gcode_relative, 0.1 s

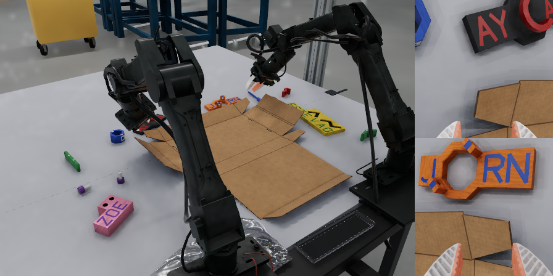R 551 -245 86, 46 40 -79, 5 -90 -43, 33. L 534 197 84, 49 -37 -79, 2 -90 44, 33. Camera -404 589 625, 71 -48 -51, -56 -83 0

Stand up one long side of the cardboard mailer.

T1 G91 G1 X1.5 Y0.4 Z-2.7 A0.2 B0.3 C0.0 S31.7
T2 G91 G1 X1.7 Y-0.2 Z-2.8 A-0.1 B0.4 C-0.2 S32.0
